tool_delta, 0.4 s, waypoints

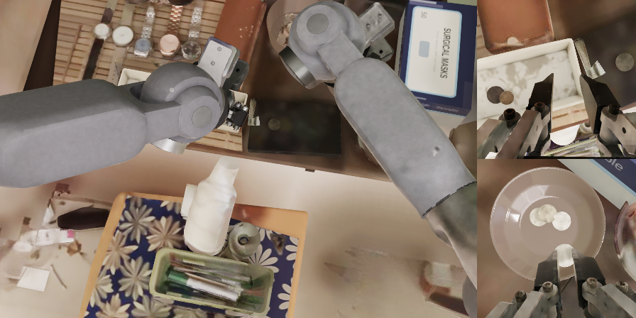R 198 904 413, 29 94 21, 58 0 -81, 15. L -10 885 368, 20 91 37, 88 0 -47, 25. Camera 950, 0 95 30, 100 0 0

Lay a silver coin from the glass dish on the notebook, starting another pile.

R414507456514505464485 L468389487504500491501
